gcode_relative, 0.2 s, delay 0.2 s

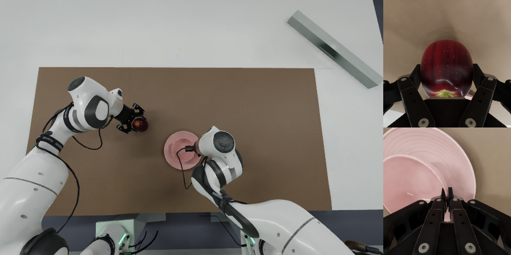R 473 -37 51, -2 24 -97, 7 -97 -24, 6. L 596 239 61, -24 -37 -90, 83 -56 1, 73. Camera 444 -6 887, 16 -2 -99, 0 -100 2

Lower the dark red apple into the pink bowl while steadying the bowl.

T1 G91 G1 X0.0 Y0.0 Z0.0 A0.0 B0.0 C0.0 S0.2
T2 G91 G1 X-15.8 Y-19.8 Z7.9 A0.1 B-0.1 C5.3 S32.5
